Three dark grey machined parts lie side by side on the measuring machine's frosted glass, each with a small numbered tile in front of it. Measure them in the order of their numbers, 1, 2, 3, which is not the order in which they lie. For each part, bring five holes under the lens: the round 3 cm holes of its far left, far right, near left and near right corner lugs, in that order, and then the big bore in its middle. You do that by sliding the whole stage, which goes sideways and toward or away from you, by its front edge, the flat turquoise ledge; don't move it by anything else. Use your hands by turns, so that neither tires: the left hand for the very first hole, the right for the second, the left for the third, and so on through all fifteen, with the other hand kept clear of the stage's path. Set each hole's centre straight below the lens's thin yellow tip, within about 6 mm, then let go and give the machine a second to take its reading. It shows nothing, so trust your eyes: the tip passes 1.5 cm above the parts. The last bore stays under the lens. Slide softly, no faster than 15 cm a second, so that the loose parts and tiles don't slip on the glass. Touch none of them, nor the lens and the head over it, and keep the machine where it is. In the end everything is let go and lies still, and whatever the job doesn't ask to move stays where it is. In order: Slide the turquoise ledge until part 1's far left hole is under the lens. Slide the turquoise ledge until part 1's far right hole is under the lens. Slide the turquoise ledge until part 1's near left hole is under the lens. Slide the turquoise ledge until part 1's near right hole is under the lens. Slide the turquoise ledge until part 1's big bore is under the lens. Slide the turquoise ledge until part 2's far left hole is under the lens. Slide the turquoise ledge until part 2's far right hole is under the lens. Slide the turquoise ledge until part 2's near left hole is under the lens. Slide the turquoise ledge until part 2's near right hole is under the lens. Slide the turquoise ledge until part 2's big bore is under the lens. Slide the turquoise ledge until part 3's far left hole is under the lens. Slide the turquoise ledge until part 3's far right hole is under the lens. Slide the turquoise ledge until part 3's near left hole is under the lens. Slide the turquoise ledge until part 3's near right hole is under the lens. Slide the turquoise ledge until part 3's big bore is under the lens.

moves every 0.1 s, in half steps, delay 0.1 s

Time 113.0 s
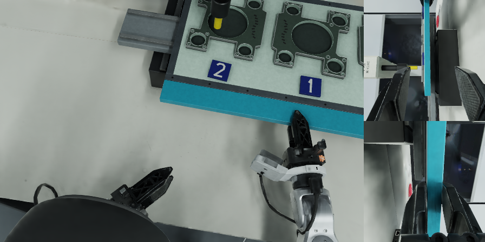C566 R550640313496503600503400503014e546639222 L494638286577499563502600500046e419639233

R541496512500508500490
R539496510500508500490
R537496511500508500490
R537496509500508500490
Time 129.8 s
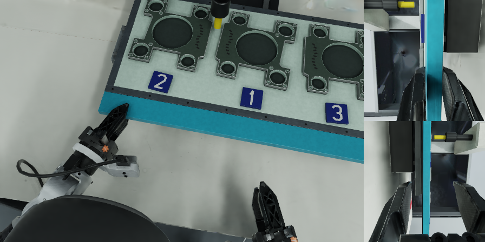C566 R530639278480501598501400502045e535626190 L470639317553499585501600501014e418639240

R497504496 L427496503
L425496503
L424498506
L424498506
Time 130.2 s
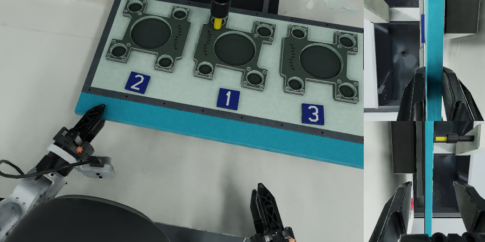C566 R529639278479502598501400502045e535626190 L460639316554499584502600500014e412633238

L424498506
L423498504
L422498506500494502490
L420498507498494502490
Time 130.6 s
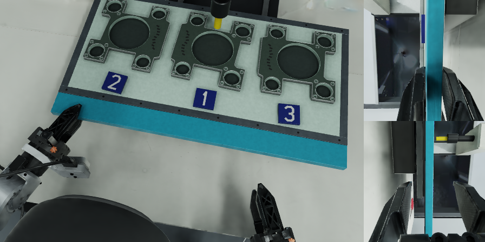C566 R529640278479502598502400502045e535626190 L449639316554498584502600501014e407627236

L417498505498494500490
L417498505500494500490
L417498505500494500490
L422498506500494502490
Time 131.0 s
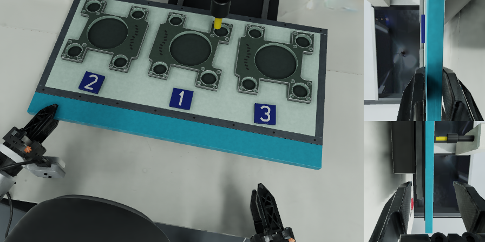C566 R529639278479502598502400502045e535626190 L438639316554498584502600501014e404622236

L436498505498492502490
L444500504498492502490
L447498503498494500490
L450498504500494500490
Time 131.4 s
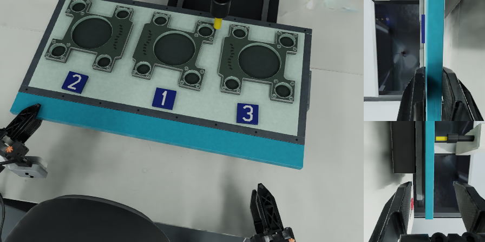C566 R529640278479502598502400502045e535626190 L432639316554498584502600501014e403619236

L454498504500494502490
L458500503498492502490
L462498502498494502490
L462498504498494502490
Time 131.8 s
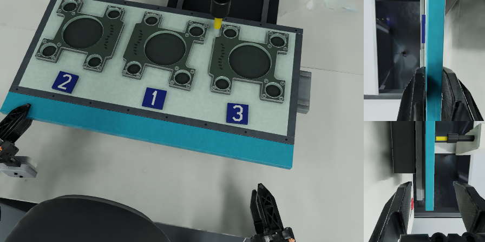C566 R529640278479502598502400502045e535626190 L428639316554498584503600501014e403618238

L462498504498494502490
L468500503498494502490
L470498502498494502490
L470498502498494502490
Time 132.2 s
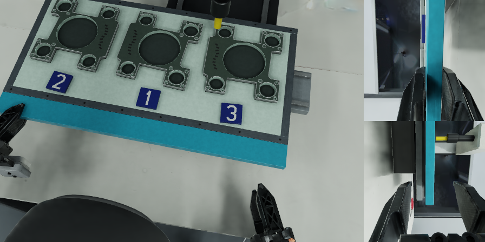C566 R529640278479502598502400502045e535626190 L425639317554498584503600501014e402617238

L472498504498494502490
L476498503500494502490
L478498503498494502490
L480500502498494502490
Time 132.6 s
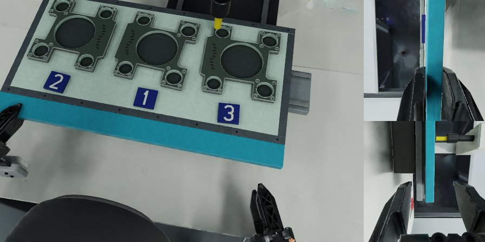C566 R529640278479502598502400502045e535626190 L424639317554498584503600500014e402617238

L480498502498494502490
L482498504500494502490
L484498503
L489498504
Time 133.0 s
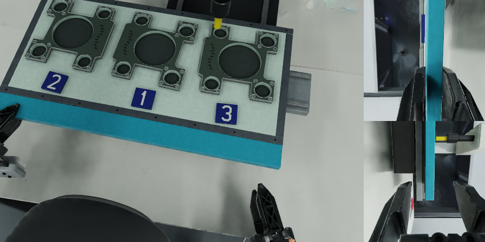C566 R529640278479502598502400502045e535626190 L423639316554499584502600500014e402617238

L493498504
L495498503
hold
hold
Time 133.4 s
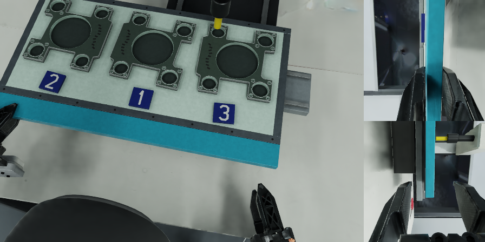C566 R529640278479502598502400502045e536627191 L422639317552499585502600500014e402617238

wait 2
R503500516 L500500500500500500534
R507498531 L500500500500500500534
R513500552 L511500483498506498524
R518500564 L515500472498506498505
R516502558 L518498457
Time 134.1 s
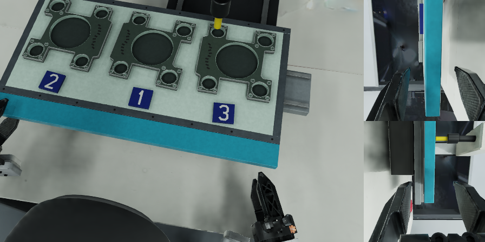C566 R530639286478501598501400502045e538630195 L420640315550501587501600498046e402616236

R514504548 L522494450504500499500
R509504533 L536494446504496499500
R507502525 L548492447506494499500
R505500515 L552490456504494501500
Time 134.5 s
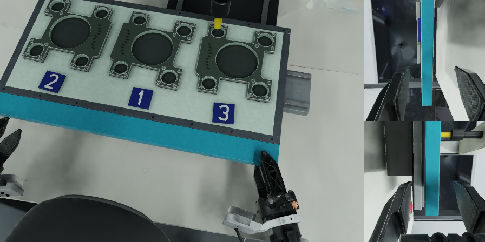C566 R532640292479503598502400503045e541634202 L423640306546500589502600499046e404615227

R504498511 L550492465504494501500
R503498505500500500491 L541494473502494502500
R503496505502500500491 L536498476500496500500
R501494504502500500465 L532502479500498500500
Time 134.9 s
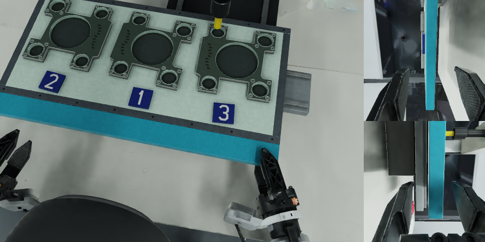C566 R532640293479504598502400504037e541635203 L429638301540499592501600501046e407616219

R501494504502498500469 L528502480500498500500
R500494502502498500483 L523504483
R500498502500500500493 L521502483498500500500
R493498504500500500493 L518504488
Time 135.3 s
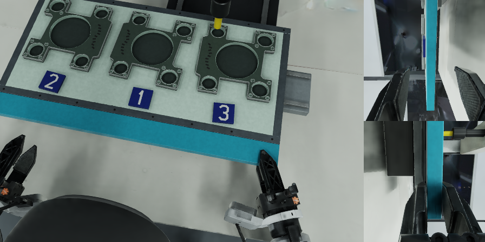C566 R532640293479503598502400503014e541635203 L431638299537499593500600501046e409617216

R483498506500500498493 L516502490
R463498508 L515502493
R449498509 L513502493
R441498510 L512502491
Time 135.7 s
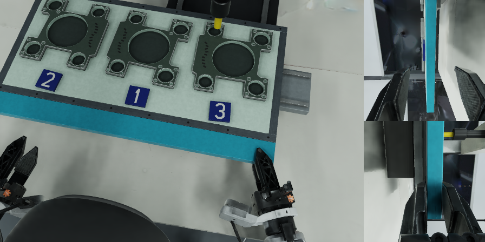C566 R529640295481503598502400503014e539637204 L431638299537499593500600501046e409617215

R435498512 L512504491
R435498510 L511502494
R437498509 L507500496
R452498506 L504500497
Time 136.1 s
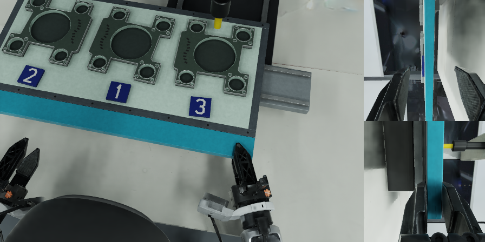C566 R520640297481503598502400503014e534641206 L432639298538499593500600501046e409617215

R458498505
R460498502
R464496503
R466496503
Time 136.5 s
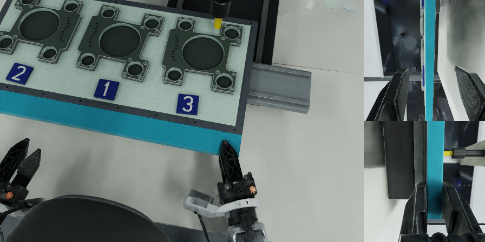C566 R515640298481503598502400503014e530643208 L433639298538499593501600501046e409617214

R470496502
R472496502
R471496500
R471496500
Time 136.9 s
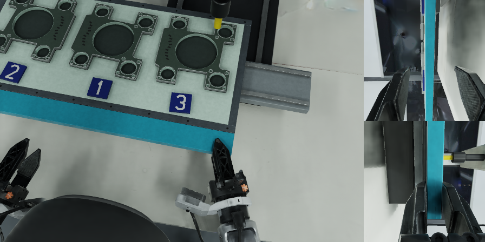C566 R513640299481503598502400503014e528644209 L433639298538499593501600501046e409617214

R471496500
R474496501
R480496500
R484496499
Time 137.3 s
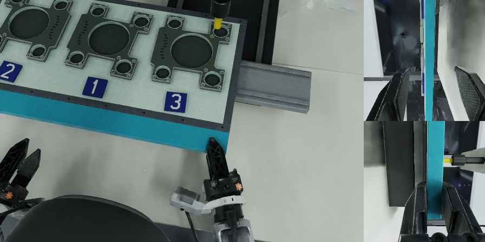C566 R511640299482503598502400504014e527644209 L433639298538499593501600501046e409617214

R485496499
R485496499
R485496499
R485496499
R487496499
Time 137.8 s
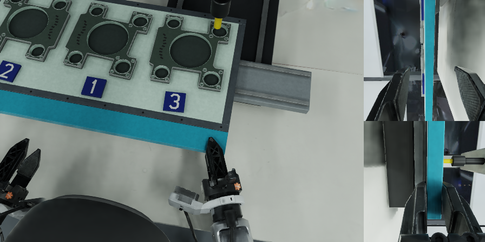C566 R510640299482503598502400504014e527644209 L433639298538499593501600501046e409617214

R489498498
R491498498
R491498498
R493498497
R493498497
R494498499
R496498499
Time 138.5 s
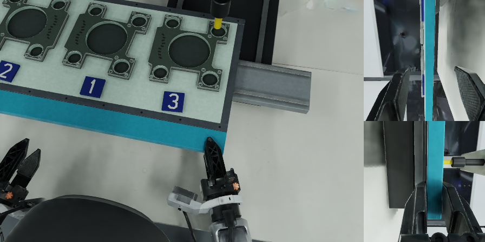C566 R510640299481503598501400504014e527645209 L433639298538499593501600501046e409617214

hold
hold
hold
hold
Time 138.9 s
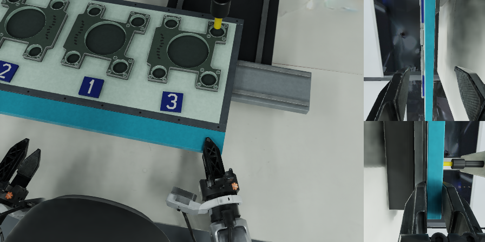C566 R509640299480503598501400504014e527644209 L433639298538499593501600501046e409617215

R502498500502500502532 L504500518
R502498500502500502532 L507498533
R517504494498510502522 L512498555
R521510483496512503505 L512500569
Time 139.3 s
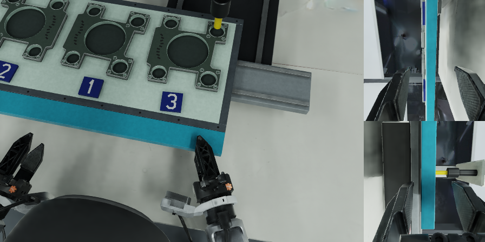C566 R506639298475501597501400502045e527644208 L434638303539498592501600502046e409620219

R519508465496508501500 L512502565
R521502455 L507506554
R540500449500506500500 L503506534
R560498446502508502500 L501502526
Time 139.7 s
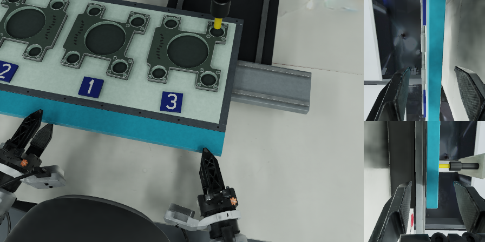C566 R509639290477503597501400503045e528640201 L437639313539499592501600501046e408625226

R552498465500508502500 L499500515
R554496474500510502500 L500496510
R562498475500512502500 L500496508
R566504474500512500500 L502494508502502500491
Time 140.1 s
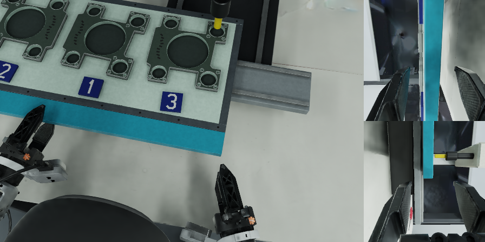C566 R517639284480502598501400502045e532633194 L437639314538500592501600500046e408626228

R563502479500510500500 L501494506502502500491
R554506485498510500500 L501494506502502500465
R548508484498510500500 L501492506502502500469
R540506487498510500500 L501492504502500500484
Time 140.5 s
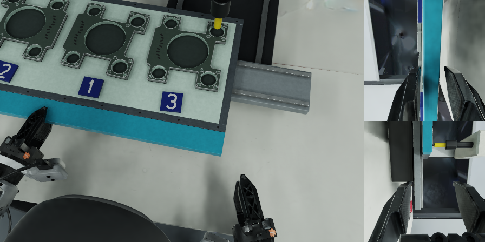C566 R524638281482501598502400501045e535628191 L436639315538499592501600501014e408626229

R536508488498510498500 L500498502500500500494
R530506489498510498500 L508498509500500500494
R529508490498510498500 L517496515500500500494
R523508493496508499500 L532498524
